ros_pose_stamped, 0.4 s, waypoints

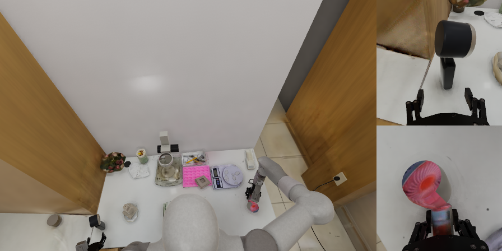R 306 -379 45, -37 17 -91, 42 91 0, 34. L 135 544 89, 86 24 -45, 27 -96 0, 70. Camera -52 4 1271, 62 -1 -78, -5 -100 -3
right_pose: {position: {x: 0.3065, y: -0.3786, z: 0.0454}, orientation: {x: -0.212, y: -0.955, z: -0.043, w: 0.204}}
right_gripper: {position: 0.0340}
left_pose: {position: {x: 0.1347, y: 0.5435, z: 0.0889}, orientation: {x: -0.844, y: -0.114, z: -0.520, w: 0.071}}
left_gripper: {position: 0.0699}

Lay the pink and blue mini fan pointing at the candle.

right_pose: {position: {x: 0.3679, y: -0.2539, z: 0.1126}, orientation: {x: -0.371, y: -0.906, z: -0.079, w: 0.188}}
right_gripper: {position: 0.0133}
left_pose: {position: {x: 0.1347, y: 0.5435, z: 0.0889}, orientation: {x: -0.844, y: -0.114, z: -0.520, w: 0.070}}
left_gripper: {position: 0.0706}
